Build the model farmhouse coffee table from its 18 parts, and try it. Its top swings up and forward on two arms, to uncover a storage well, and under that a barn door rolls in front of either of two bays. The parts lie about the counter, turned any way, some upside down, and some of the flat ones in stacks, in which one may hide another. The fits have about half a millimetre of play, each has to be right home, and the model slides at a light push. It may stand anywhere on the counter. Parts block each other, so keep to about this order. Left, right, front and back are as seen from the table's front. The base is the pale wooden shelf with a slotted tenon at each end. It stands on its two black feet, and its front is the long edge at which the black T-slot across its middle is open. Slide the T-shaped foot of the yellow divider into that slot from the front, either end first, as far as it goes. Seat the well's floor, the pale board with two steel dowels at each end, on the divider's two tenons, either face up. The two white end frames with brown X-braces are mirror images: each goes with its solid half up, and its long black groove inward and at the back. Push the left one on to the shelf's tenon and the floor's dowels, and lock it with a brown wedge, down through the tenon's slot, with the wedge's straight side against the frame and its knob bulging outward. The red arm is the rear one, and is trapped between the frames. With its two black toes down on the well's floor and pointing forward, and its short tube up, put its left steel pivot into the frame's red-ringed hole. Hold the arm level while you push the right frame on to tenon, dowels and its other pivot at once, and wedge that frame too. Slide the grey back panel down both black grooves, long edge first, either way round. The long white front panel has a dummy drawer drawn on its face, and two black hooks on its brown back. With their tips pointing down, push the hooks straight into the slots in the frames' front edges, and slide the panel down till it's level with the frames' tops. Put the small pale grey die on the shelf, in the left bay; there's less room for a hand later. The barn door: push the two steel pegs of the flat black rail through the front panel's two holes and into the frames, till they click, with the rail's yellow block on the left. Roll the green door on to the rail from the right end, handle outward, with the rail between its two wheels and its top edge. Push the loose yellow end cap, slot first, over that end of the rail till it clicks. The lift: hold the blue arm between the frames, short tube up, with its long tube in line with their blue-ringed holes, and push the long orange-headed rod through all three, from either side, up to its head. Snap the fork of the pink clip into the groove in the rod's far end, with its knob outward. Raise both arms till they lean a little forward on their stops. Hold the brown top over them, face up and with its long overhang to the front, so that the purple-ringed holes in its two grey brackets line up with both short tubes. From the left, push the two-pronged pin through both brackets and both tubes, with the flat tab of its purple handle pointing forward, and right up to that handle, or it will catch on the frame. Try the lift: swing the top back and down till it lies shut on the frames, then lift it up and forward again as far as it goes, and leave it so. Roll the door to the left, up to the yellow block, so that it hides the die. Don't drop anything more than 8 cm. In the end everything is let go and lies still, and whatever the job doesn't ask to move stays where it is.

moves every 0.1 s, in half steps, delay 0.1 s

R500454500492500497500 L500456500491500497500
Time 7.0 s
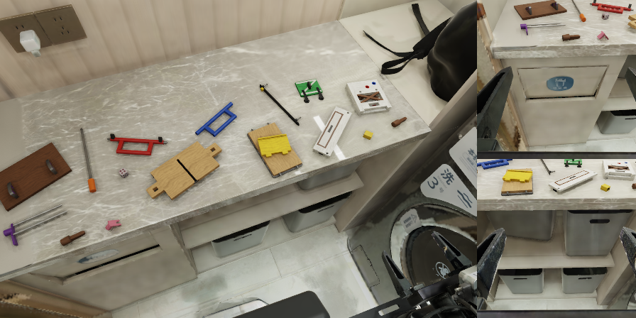C559 R573640288468514594595499533101 L417638236473512595596499528101

R497412501485498495500 L500412500483500494500
R491388527485498495500 L493386527481500494500
R484396547483500494500 L485396552479502493500
R473418569481498494500 L477422577475500492500
R472430585481500494500 L478436592478502491500
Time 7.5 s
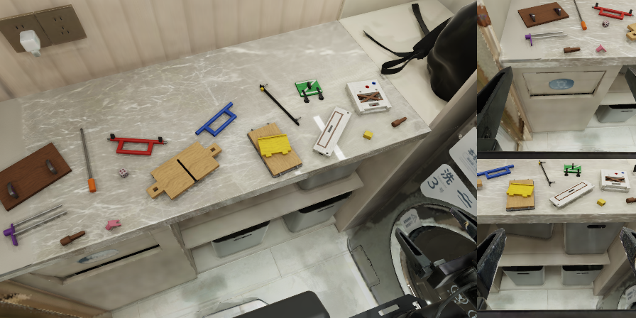C559 R571616295469527591595499532101 L416616243475527593596498526101

R467456582485498495500 L475460589482494492500
R465470573489498496500 L499476586487504494500
R460482563488494498500 L505486582489504494500
R475486542494496500500 L498490550493500496500
R472494541494498498500 L508496551495500496500
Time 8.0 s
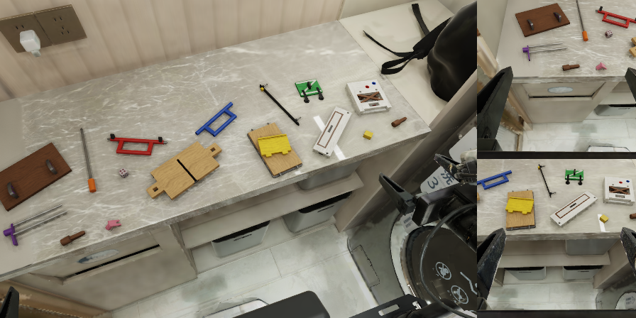C559 R564609312469537588594500533101 L411609262472539588595498531101

R464494551494498498500 L513496563495498496500
R448496563492494497500 L522498579493502496500
R468502540494498498500 L514502553494502498500
R465506537494498498500 L519506551496502499500
R457506547494498498500 L524506561496498499500
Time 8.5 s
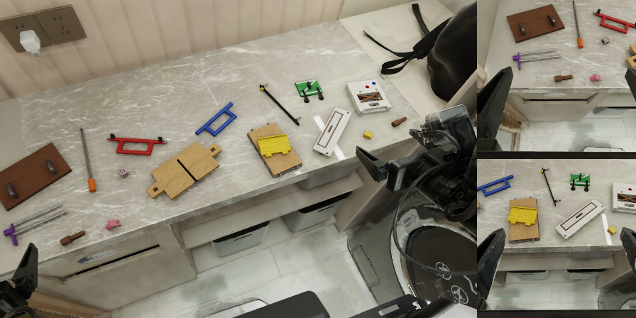C559 R557608323470540587595501532101 L413608274470542585594498534101

R448512555493496496500 L531508571
R462512538495496496500 L525512551494502500500
R471510530496498499500 L518512540
R474510529 L517512537
R474512527496498499500 L516510535498502499500
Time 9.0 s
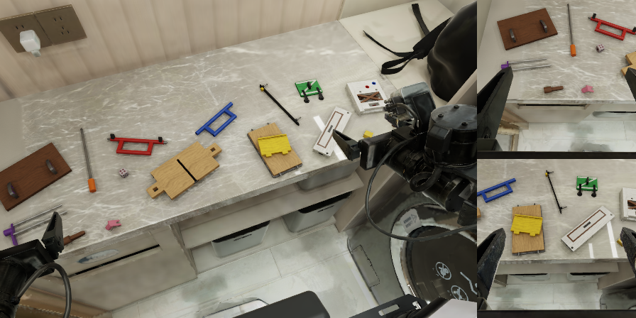C559 R549610333470544585594500533101 L417610287469544584594499535101

R478514522 L513514530
R482508517 L511508523
R483508513 L511508518498500499500
R485506512499498497500 L509506518
R485508512 L509506518
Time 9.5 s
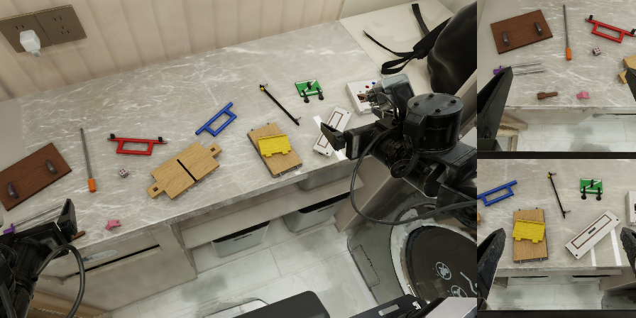C559 R545612337470545584594500533101 L419612292469546583594501535101

R485508512 L510506516
R485508512 L510504516499500497500
R491504508 L507502511
R493502502 L506502506
R496502501 L506502502
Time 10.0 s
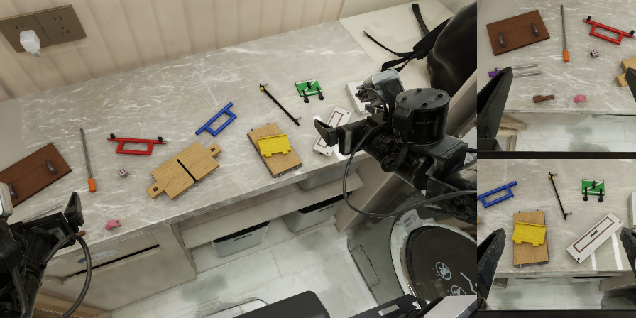C559 R544613339470546584594500533101 L420613294469547583594501535101

R496502501 L504502501
R496502501 L504502501
R496502499 L504502501
R496502499 L504502501
R496502499 L504502501
R496502499 L504502499
R496502501
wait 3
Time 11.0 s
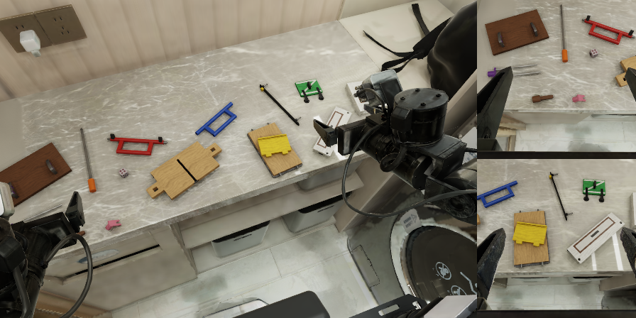C559 R543613339470546584594500534101 L420613294469547583594500535101

hold
L511514512495516503500
L520528523491532503500
L523542533489534503500
L527546540491532503500
L534548545491530503500
L535550547491528503500
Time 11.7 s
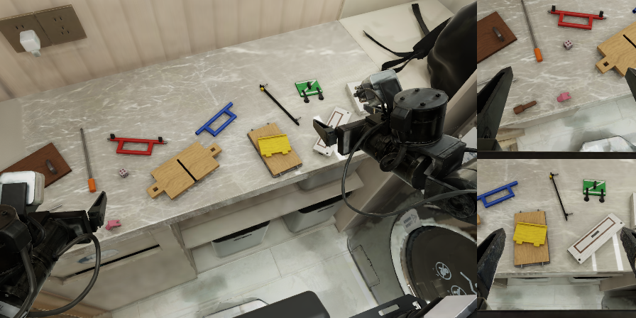C559 R543613340470546584594500534101 L429621303495553585600503504101

L525538538492522504500
L525536538495520503500
L535538541495522503500
L537538542495524503500
L539546542491524501500
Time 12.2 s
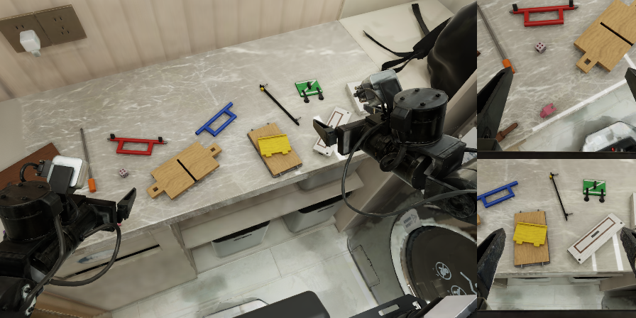C559 R543613340470546584594500534101 L438631312512557581598505483101

L540548545493526502500
L539546542492524504500
L539548542492524504500
L542546545493526502500
L537544542493524502500
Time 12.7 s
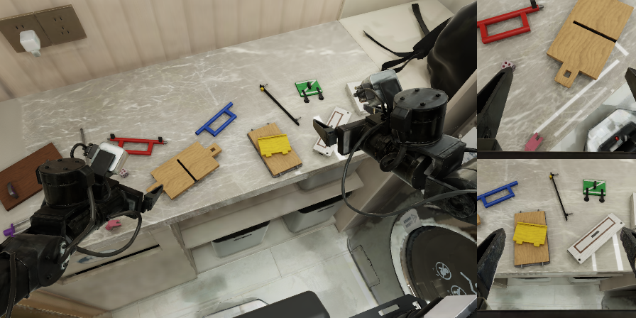C559 R543613340470546584594500534101 L448641323528562573592505461101

L537546542491526501500
L539544542493528502500
L530540537493522502500
L523536533493520502500
L520528530495520503500
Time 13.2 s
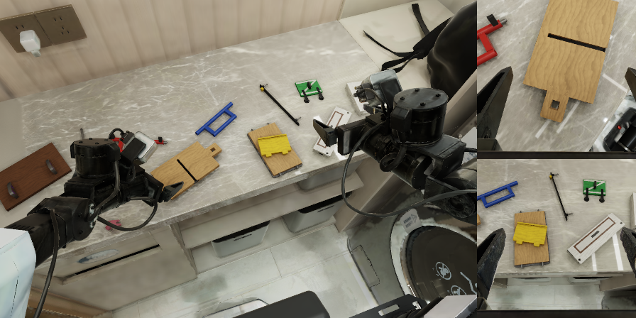C559 R543613340470546584594500534101 L457650331542567561581503441101

L514524528495518503500
L510522522495514503500
L502514513497506501500
L503510511497508501500
L505510510497512501500
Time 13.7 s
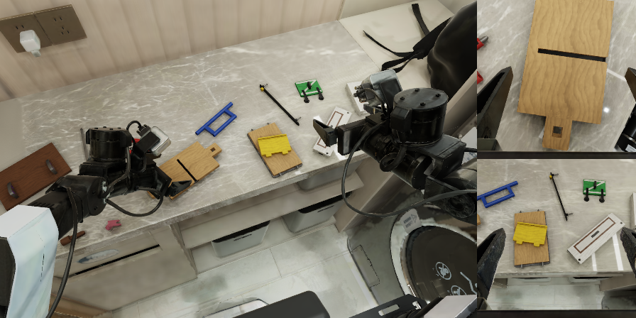C559 R543613340470546584594500534101 L461655335548569553573501432101

L504510514500510500500
L503512511497510501500
L501512511497512501500
L502510513497510501500
L497508509
